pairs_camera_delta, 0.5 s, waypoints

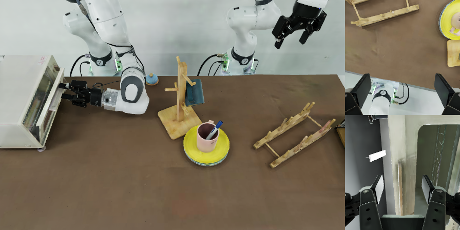R -444 -97 965, -96 -17 -20, -27 57 78, 60. L 376 -225 775, -1 59 81, -96 21 -17, 87. Camera 892, 1 -59 -81

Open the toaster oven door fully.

R: position x=+1 y=-10 z=-3 rotation rx=+0.6 ry=+5.5 rz=-5.2 grip=-1 | L: position x=+0 y=+0 z=+0 grip=-1
